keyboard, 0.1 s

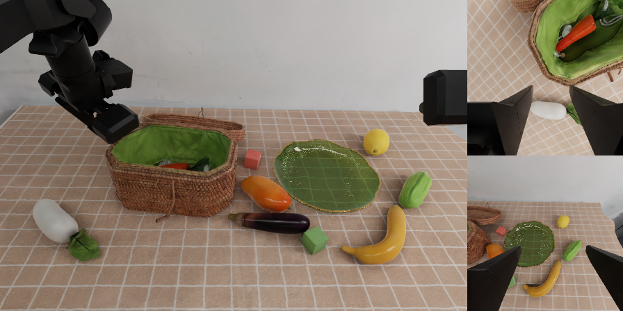R 322 207 358, -3 63 78, 100 -1 4, 86. L -240 322 442, -7 97 23, 78 19 -59, 48. Camera 511, 2 65 76, 100 -3 0

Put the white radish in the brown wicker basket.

L> a11 f3 s9 k1 q7 l1 z12
